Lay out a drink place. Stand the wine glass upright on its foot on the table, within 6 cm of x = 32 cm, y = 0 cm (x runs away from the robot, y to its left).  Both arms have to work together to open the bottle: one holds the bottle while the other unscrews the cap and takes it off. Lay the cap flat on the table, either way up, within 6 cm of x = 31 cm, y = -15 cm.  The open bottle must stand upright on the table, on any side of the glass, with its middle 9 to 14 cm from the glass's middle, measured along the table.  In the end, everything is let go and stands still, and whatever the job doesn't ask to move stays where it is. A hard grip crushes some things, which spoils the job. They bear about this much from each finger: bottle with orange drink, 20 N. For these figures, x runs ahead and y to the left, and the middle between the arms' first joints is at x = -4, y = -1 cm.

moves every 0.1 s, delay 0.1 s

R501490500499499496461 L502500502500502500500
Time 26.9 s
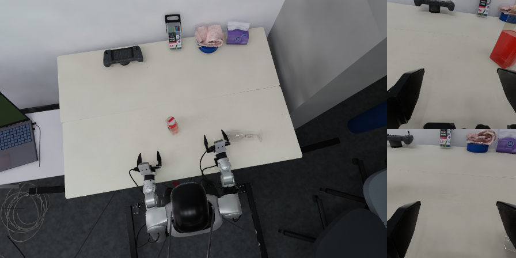C576 R519792314471515594596500530082e542786227 L443793292493518598598485509082e458784203

R502479499498498493461 L503500504500505501500
R512479496496497487474 L506500507501509501500
R523487493494497483493 L507500509501511501500
R530496491493496481500 L507500510501512501500
R532499490493496481500 L507499510501512501500
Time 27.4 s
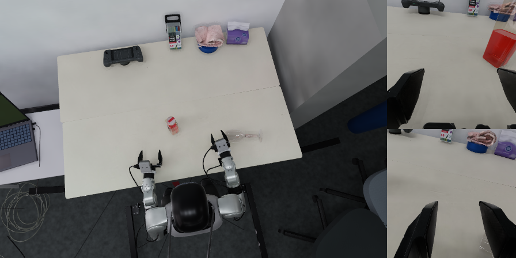C576 R525786313470527591592482536043e549783229 L446792295506516599599487496082e454784205

R534501490493496481500 L507500510501512501500
R535500491493496481500 L507500510501512501500
R534500492494497481500 L506500510501512501500
R533500493494497481500 L506499510501512501500
R531500494494497481500 L506499510501511501500
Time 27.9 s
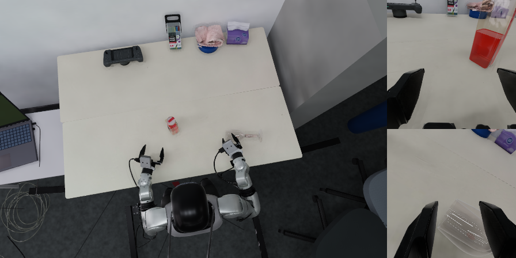C576 R537787308472544585581463545043e561776229 L449792300522515596597489479082e449784210

R531499495495497480500 L506499510501511501500
R530500497495497479500 L506499510501512501500
R528500498495497479500 L507499510501512501500
R526500500495498479500 L506499510501512501500
R526500500495498479500 L506499510501512501500
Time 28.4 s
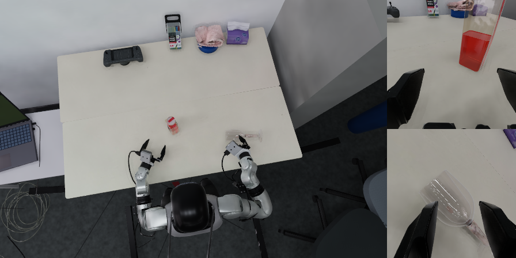C576 R547788306480559578563446557043e570766230 L453791304539514591592492461082e444784217

R525502500495498479500 L506499510501512501500
R524502500494498479500 L506499510501512501500
R523501500495497479500 L505499510501512501500
R523500501495497479500 L505498510501512501500
R523500501495497479500 L505498510502512501500
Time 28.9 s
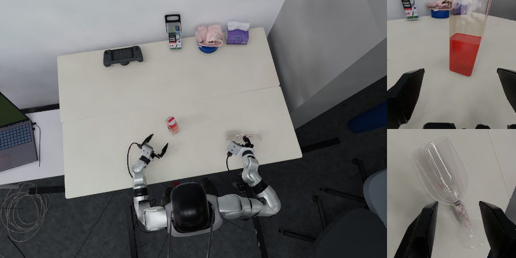C576 R555790304495571570537436568043e575756234 L458791309558514580582495442082e440782226

R523499502495497479500 L505498510502511501500
R518498503498500485500 L501498507501507501500
R516497503499500487500 L500498506501506501500
R516497503499500487500 L500497507501506501500
R517496504499498485500 L501497508502507501500
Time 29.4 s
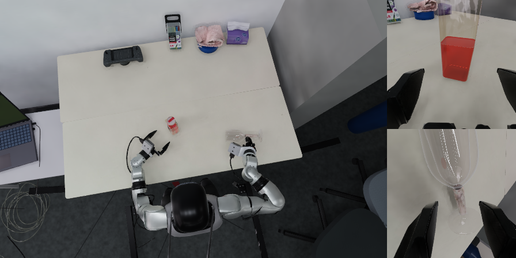C576 R560792303507576564520436574043e576750237 L460791311568514572573496432082e439780232

R517496504499499486500 L500498508501507502500
R517496504499499486500 L500498507501506502500
R516495504499499487500 L500497507501506502500
R515495504499500489500 L499497506502505501500
R511494505501501493500 L498497505
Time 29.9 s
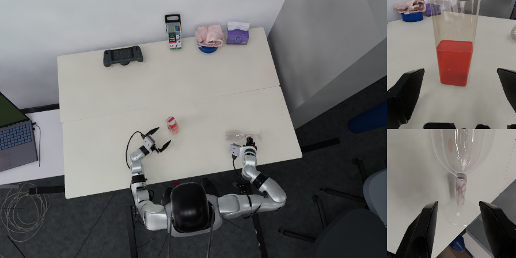C576 R564793303517578561504438578043e576745240 L462791314575514564565498424082e438778238

R509493505502501496500 L497497503
R508493505503501497500 L497495502
R507492506503501497500 L498494503
R506490508504502498500 L498494503
R506492506503502498500 L497494503
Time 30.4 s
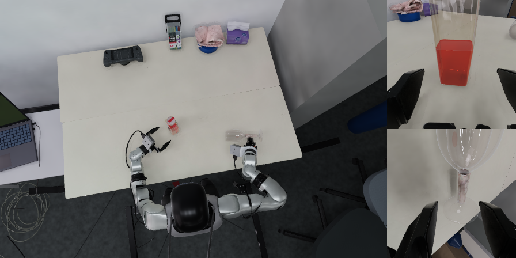C576 R565793303519577560501438579043e576744241 L462792314576515563564498423082e438777240

R504497502 L497495502
R502498502 L498497502
L498498501
L499499501
hold
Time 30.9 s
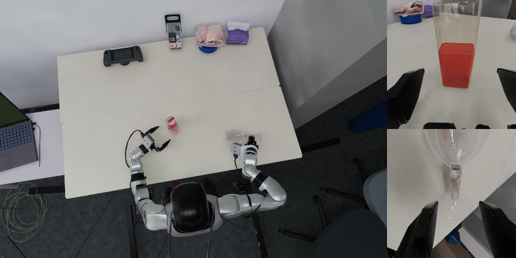C576 R566791304521576562501437577043e576744241 L462791315576514563564499423082e438777240

hold
hold
hold
R501505503 L504499505500503500500
R503509507 L508499510500506500500
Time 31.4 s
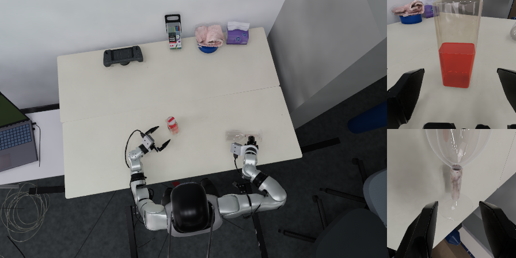C576 R566791304521576561501437578043e576744242 L462790315576514563564499423082e439777241

R505517513 L516503515499506500500
R506524515 L522509516498504501500
R507525515499500500495 L524511516498502501495
R508524513499500499495 L523510515498501501495
R506519511499500500490 L518509512498501501490
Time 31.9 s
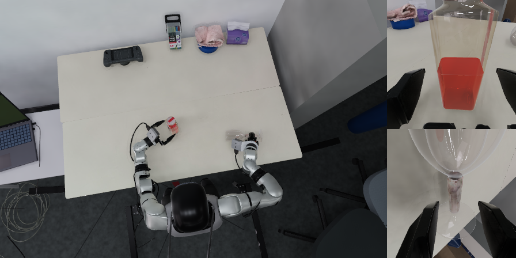C576 R569799311521576562502437577039e574750245 L470790323580512559559499419078e443772251

R504515509500500500490 L514508508499500502490
R502509505500499500490 L508507504499500502490
R499504502500499500490 L505505501500501501490
R498501501500499500490 L503502500500501501490
R498500501501500501490 L503502499500501501490
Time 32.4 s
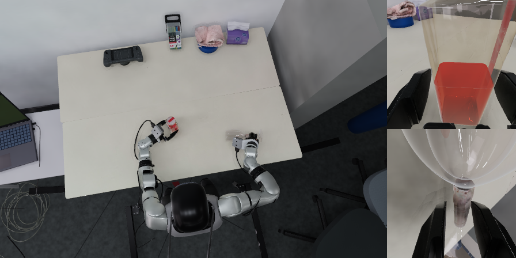C576 R570803313522576561501437578021e573753247 L473792326580513559560499420060e446770255

R498500501500500501490 L503501499500501501490
R498500501500500501492 L502502499499501501490
R498500500500500501493 L502502499499501501490
R498500500500500501495 L502501499499501501495
R498500500500500501495 L502501499500500500495
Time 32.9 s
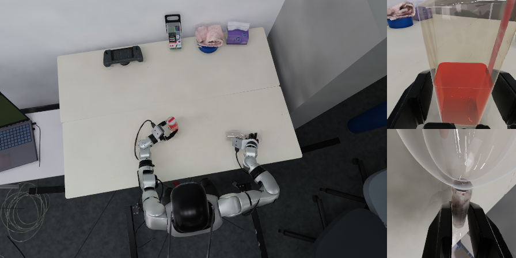C576 R570803313522576561501437578014e573753247 L474792326580513559559499419056e446770255

R499493500500500501505 L501495499500500500495
R499485500 L500489500500500500505
R499472500 L500480500
R500461501 L499471502
R499472501 L500474502
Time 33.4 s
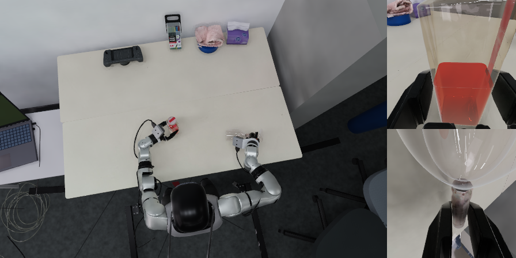C576 R570797313521577561502438578014e574750247 L474790325580516558559498419056e445772253

R498487501 L501483502
R499497500 L500492501
R500497501 L499494502
R500497501 L499493502
R501497501 L499493502
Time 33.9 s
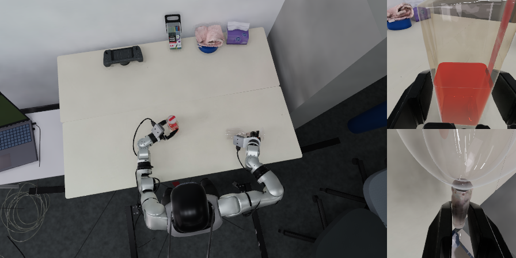C576 R569793313521577561502438578014e575746246 L474786325580516557558498419056e444772252

R501497501 L499493502
R501498501 L499495501
L499497501
L499497501
hold
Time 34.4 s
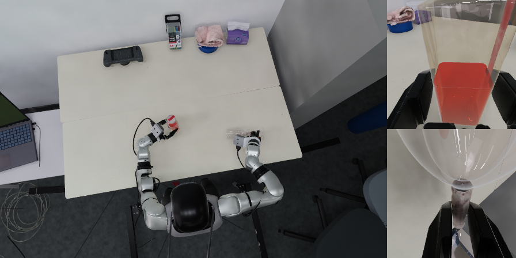C576 R570792313521576561502437578014e575746246 L474784325580514558559499419056e444772252

hold
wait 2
R491500501500500504500 L499501497500499500500
R482500501500500509500 L498501495500498500500
R468500502500499515500 L496500492500496500500
R459502502499499519500 L495500490499495500500
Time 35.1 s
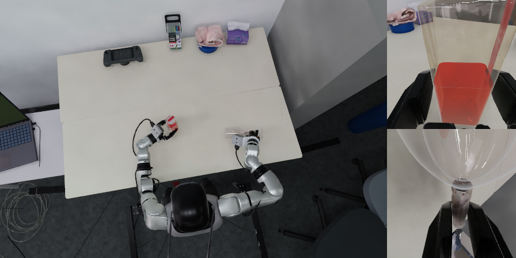C576 R565792314514578561507437578014e574748247 L473785324579514560561499421056e443774250

R467501502499499515500 L497499492500496500500
R468501501499499515500 L497498492500497500500
R464502500499499517500 L496499491500496500500
R467501501499498515500 L496500492499496500500
R467500501499499516500 L497499492500496499500
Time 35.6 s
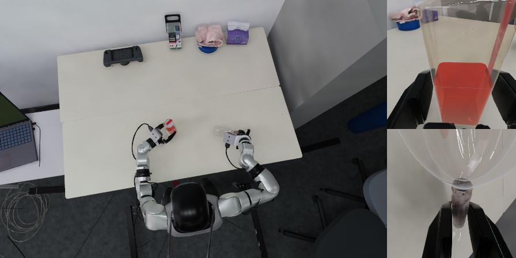C576 R551792315496579561521441578014e572753250 L471784320575515564565499424056e442777244

R463500502499499518500 L495500491500495499500
R467500501499499515500 L495501492500496500500
R467499501499498515500 L495500492500496500500
R462500501499498517500 L495500491500496500500
R466500501499498515500 L496502491499496500500
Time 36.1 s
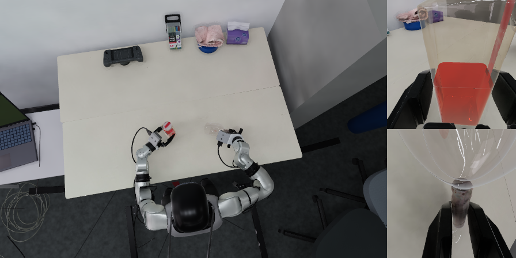C576 R537792316478577559533449579014e569759252 L469784317571514569569499428056e441779239

R468499502500499515500 L496500492499496500500
R464499502500499517500 L495501491499495500500
R468499502500499515500 L495502491499496500500
R468498503500499515500 L495501491500496500500
R463499503499499518500 L494501490500495500500
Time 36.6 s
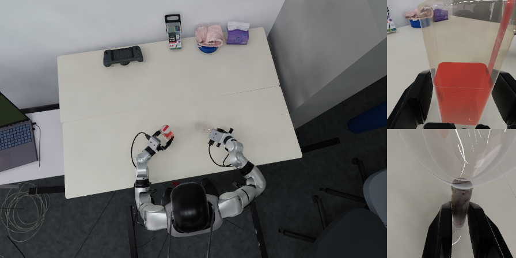C576 R523792317460570559543458580014e563766255 L468784314567514573574499432056e441781234

R466499502499498516500 L495502491499496500500
R466498502500498515500 L495501491499496500500
R461497502500498517500 L495501490500495500500
R465497501500498515500 L495503491499496500500
R466497501500498516500 L495502491499496501500
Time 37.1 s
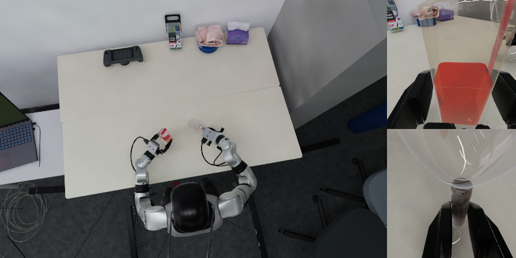C576 R509792318444560558552471580014e555773256 L466784310562514577578499437056e441782229

R461497501501497518500 L495502490499495500500
R464496500501497516500 L496503491499496500500
R464495501501497516500 L495502491500496500500
R458494501501497518500 L495502489500495500500
R462495500500497516500 L496503490499496500500
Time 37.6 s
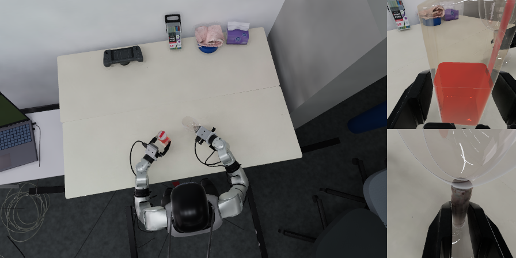C576 R495792320430544557557486581014e547778255 L463784306557514581582499442056e441783224

R462495500501497516500 L496501491499496500500
R460495499501497517500 L495502491499496500500
R461494498501496516500 L496504490499496500500
R469500497501496512500 L496503490499496500500
R474504496501496510500 L496503491499496500500
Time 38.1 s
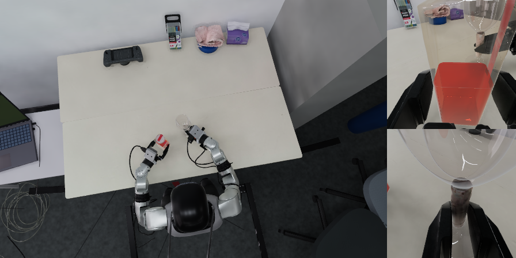C576 R484793322424530557559498580014e538781255 L462784303553514583584500446056e441783219

R475506495501496509500 L496503491499496500500
R478502495502497507500 L497503493499497500500
R482501495502497505500 L497503493499497500500
R485500495502496503500 L497504494499497500500
R486502494502496502500 L498505493498497500500
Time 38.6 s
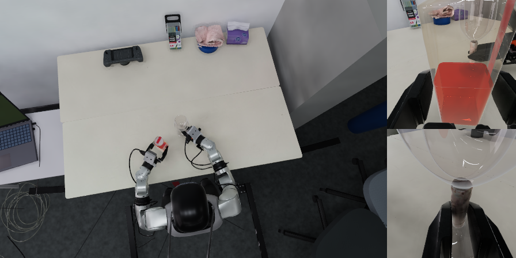C576 R480798322422524558560503580014e535782255 L460783301549513586587500450056e442783216

R486501494502496502500 L498504493498497500500
R486502493502496502500 L498504493
R486504493501496501500 L497504494499497500500
R487503492500496501500 L498505495
R488503492499496500500 L499504496
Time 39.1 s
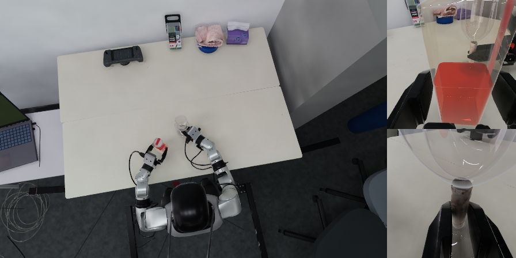C576 R480798323421521558560502580014e534782255 L459783299547513587588499452056e443783214

R488503491499496500500 L499503497
R488503491499496500500 L499504497
R488503491498496500500 L499504497
R488503491498496500500 L499505497
R490503492498497500500 L500503498
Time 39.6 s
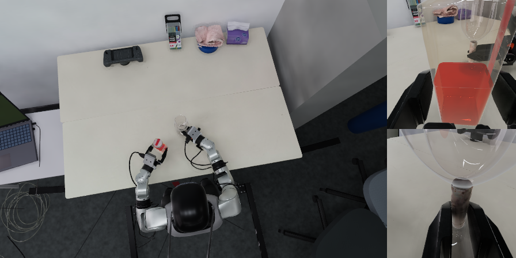C576 R479798323421520558559501580014e534782255 L459784299546514588588499453056e443783213

R491503492499497500500 L500502499
R491503493499497500500
R493502494
R497503496
R498502497
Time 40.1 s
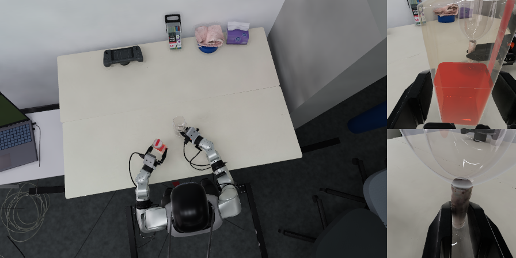C576 R477798322420520557558501581014e533782255 L459784299546514588589499454056e443783213

R499501498
R499501498
R499501498499499500529
R499501498499500500529
R500495502502501501519
R500491504503501501500
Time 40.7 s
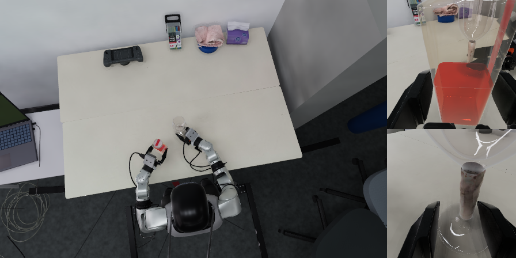C576 R477801320419524554556504582040e533782254 L459784299546514588589499454056e444783213

R500492504503500501500
R500494503
R500497502
R509498496500501500514 L502500500500501502500
R516496491500500500514 L504500500500501503500
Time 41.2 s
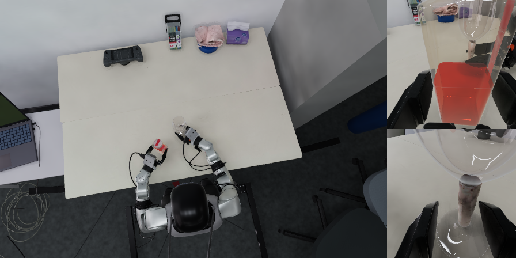C576 R477799320419522555557502582048e535782254 L459784298546514588589499453056e444783213

R523489483500498498508 L507500500501501505500
R526483480500497497500 L509500501501500507500
R519484483500497498500 L507500501501500506500
R514479484499493493500 L508500500501501507500
R513476484499490487500 L509500500501501508500
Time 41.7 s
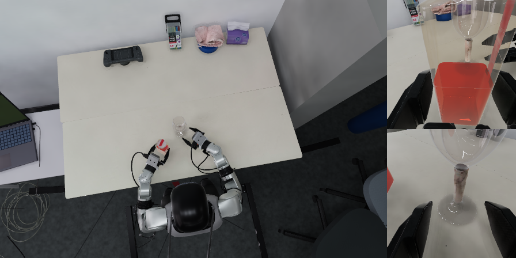C576 R486795314419526553555499584056e543782249 L462785299546516587588506453056e444783213

R515473483498488483500 L511500501501501509500
R512473482498487483500 L511500501502501509500
R513475482497487482500 L511501501502501509500
R514476482497488482500 L511501501502500510500
R515477483497488482500 L511500501502500510500
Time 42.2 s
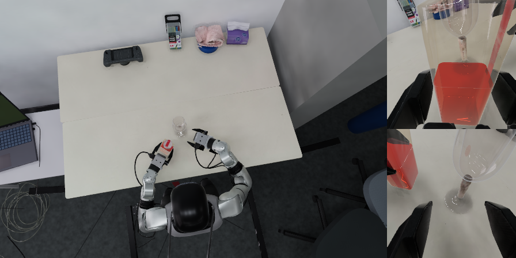C576 R492782308420547538536486592056e552774258 L467786299545520587586517452056e444783213

R515478483496488482500 L511500501501501510500
R512479483496489481500 L511500501501501509500
R509479483496489481500 L510500501502501509500
R504480483496489481500 L510501500502500509500
R500482484496490481500 L510500501502500510500
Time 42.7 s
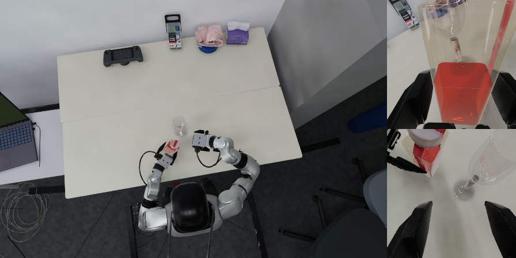C576 R496769301430568522511479597056e556756269 L471787299543525587582529451056e443783215

R493485485495491482500 L510500501502500509500
R491489489495494484500 L508499501502500508500
R491492493495497487500 L506500500501500507500
R493494495496498490500 L503499501501500504500
R494494497497499492500
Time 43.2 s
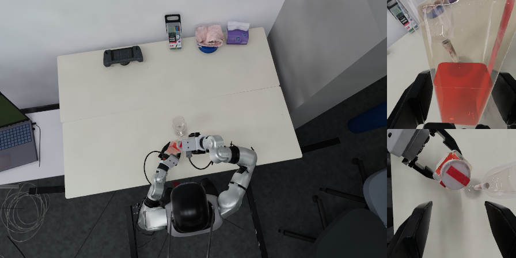C576 R491761294448585510488481597056e548739278 L476787299541528587578539450056e443784217

R495494499497499494500 L499498501
R495494500497500495500 L499498501
R496494501498501497500 L499498501
R495494501499500497500 L499498501
R495494501498500497500e494484499
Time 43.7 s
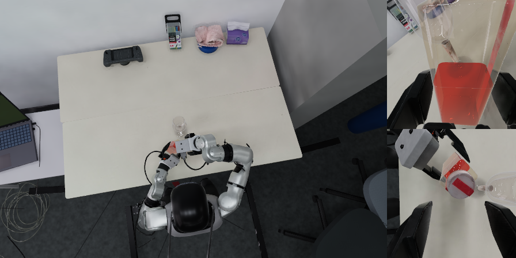C576 R488759292455589507482484597056e543732279 L476787299541528587578540451056e443784217

R495493501499500498500e495483498
R498495501
R500497503498503501500
R500497505499503501500
R500495505500503502500
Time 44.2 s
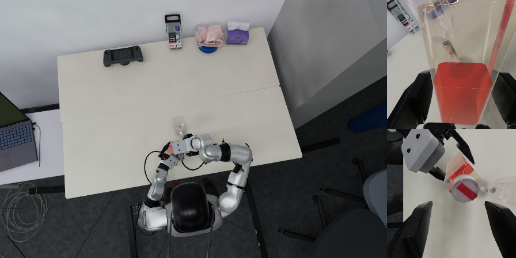C576 R487759291459591504479486597056e542728279 L476787299541528587578540451056e443784217

R499495505500503502500
R499495504500503502500
R499495504500502502500
R499497502
R500498501
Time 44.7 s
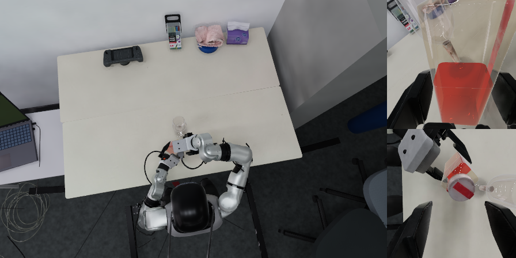C576 R487758292458591505481486597056e541728279 L476787299541528587578540451056e443784217

hold
hold
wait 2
R496508503
R492516505
R491519506501501499495
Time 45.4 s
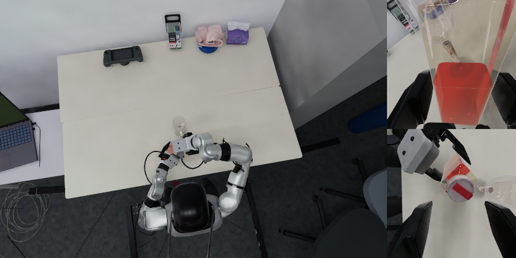C576 R487759293457590505481486597056e541728279 L476787299541528587578540451056e443784217

R493517505501501499495
R494514504501501499493
R495513503
R497508501500500500490
R499505501500500500490
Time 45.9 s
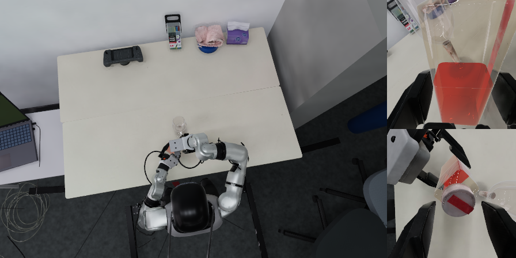C576 R483765294457590506482485597047e538733281 L476787299541528587578540451056e443784217

R500502500500500500490
R500501501500500499490
R500501500500500499490
R500501500500500499490
R500501500501500500495
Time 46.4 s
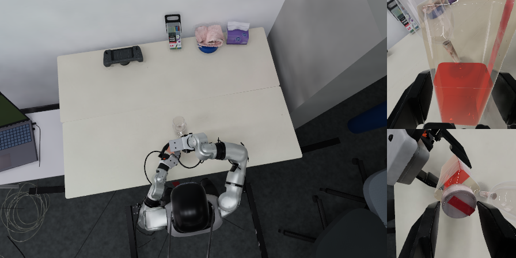C576 R483766294458590505482486597038e538733281 L475787299541528587578540451056e443784217

R500501500501500500495
R500501500504493499495
R500501501507486499505
R500501501512475498500
R500500500516468497500
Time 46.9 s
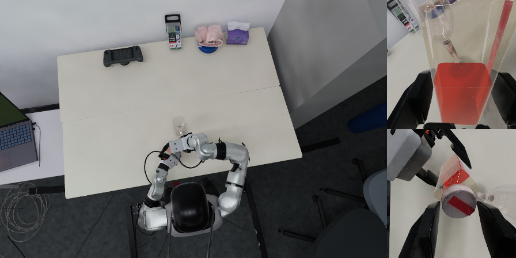C576 R483766294458590506473481594038e540733281 L475787299540528587578540451056e443784217

R499500499518463497500
R499500499518462497500
R499500499518461497500
R499500498518461497500
R499500498518462497500
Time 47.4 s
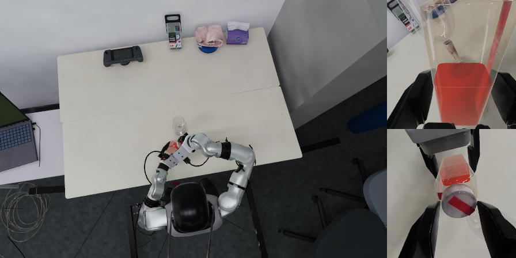C576 R484766295458590507429463560038e545732279 L475787299540528587578540452055e443784217

R499499498517462497500
R499499498517462497500
R500499499517462497500
R500500499517462497500
R499500499517463497500
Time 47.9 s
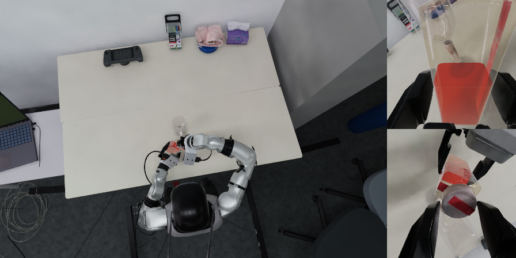C576 R484766295458591507409458501038e546733279 L475787299540528587578540452055e443784217

R499499499517463497500
R499498498517463498500
R500496498513470499500
R501495498509477499500
R503492498505485499500 L501498500
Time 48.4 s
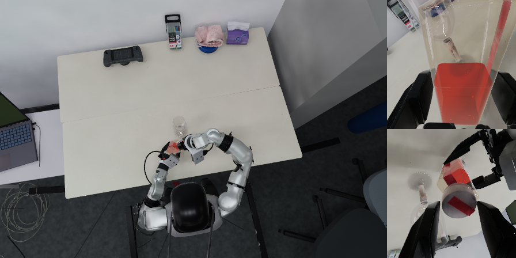C576 R484766296458591507421468448038e543733280 L475787299540529587578540452055e443784217

R504489498504490500500
R506485497502495500500
R507481497 L499502500
R505486498 L498504500
R502495497 L496503501
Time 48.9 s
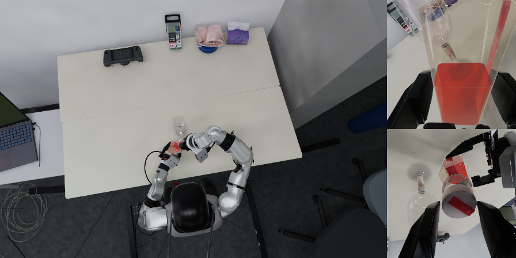C576 R486761296458590508428472437038e542730279 L476786299542527587577540450055e443784217

R501499498 L497502501
R500499498 L497502501
R500498497 L497502500
R500498497
R500499498
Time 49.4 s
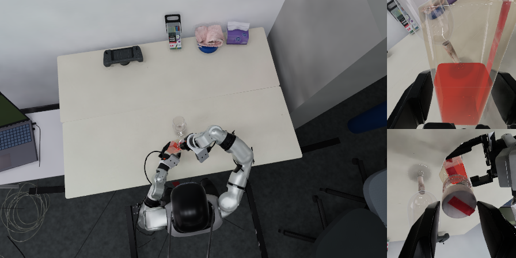C576 R487760295458591507428471437038e543729279 L475787299541528587577540451055e443784217

hold
hold
hold
R511501506499501499500 L496500501499499497500
R522503511499502497500 L493500502499498493500
R529513516498502494500 L489500502499497489500
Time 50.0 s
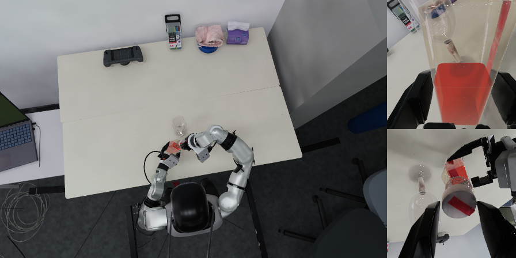C576 R490760297459591507427472438038e543730279 L474787299539528588579538452055e444784217

R529522517498502492500 L489499502499497487500
R528526518498501491500 L488498502499497487500
R525530517499501489500 L488498503499498487500
R522533516498500489500 L488498502500498486500
R520535516498500489500 L488498502500497486500
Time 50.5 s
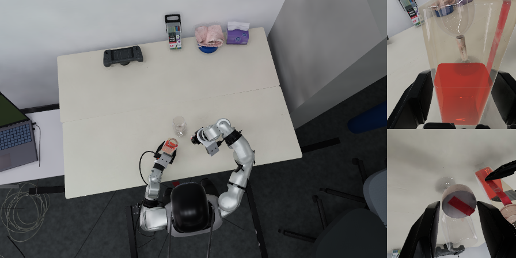C576 R500770303470595504423478440038e544732279 L469787300539522589587523456055e445784215

R520535516499501489500 L488499502499497486500
R521536517499501489500 L488500503499498486500
R523538518499500487500 L488501502499498486500
R526539520500501485500 L492502501500498490500
R526539519500501486500 L495503501500499494500
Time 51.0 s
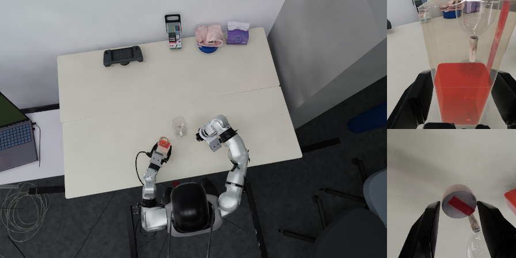C576 R508786309485599500420488441038e538735281 L462788302537516591592503462055e447785214

R525536518500501487500 L499504500500501496500
R520524514501501490500 L500503500500501497500
R517521511501501492500 L502502500
R512519508501500494500e487502500 L502503500
R511520507501500494500e486503500 L502503499
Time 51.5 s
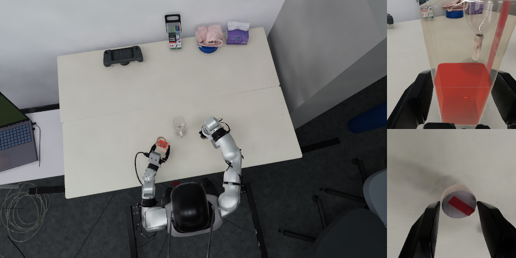C576 R513798314496600499418496442038e531738282 L461790302537515592593500463055e448785214

R510516506500500495500 L503503499
R508512505500500496500 L503502499
R508510505501500497500 L504502500
R508509504501500497500 L504503500
R506510502501500497500 L504503500
